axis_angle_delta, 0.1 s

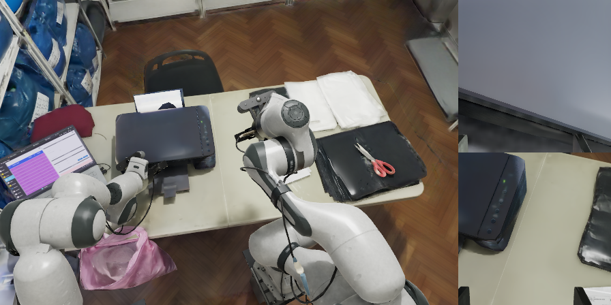R 351 -371 405, 48 1 -88, 1 -100 -1, 89. L 530 -23 95, 50 -44 -75, -7 -88 47, 89. Camera -142 -60 1281, 45 -20 -87, -42 -91 0

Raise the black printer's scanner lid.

left position: 0.4 0.0 -0.6; rotation: 0.62 0.53 -0.58 0.8
